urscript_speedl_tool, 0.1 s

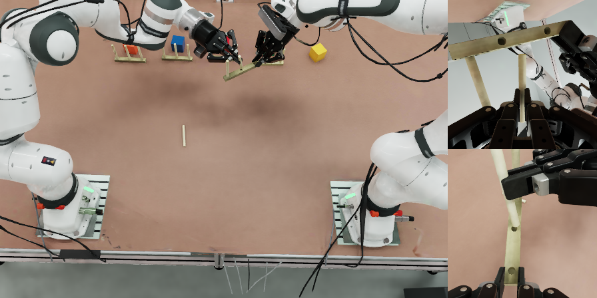R 131 926 740, -54 79 -29, -47 0 88, 17. L 61 867 703, 75 8 -65, 64 -29 71, 8. Camera 1169, 1 91 40, 100 -2 0

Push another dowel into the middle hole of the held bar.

speedl(in_tool([0.000, 0.000, 0.000, 0.00, 0.00, 0.00]), a=5) # right
rq_move(255) # right
speedl(in_tool([0.030, -0.004, 0.001, 0.00, 0.00, 0.00]), a=5) # left
rq_move(255) # left
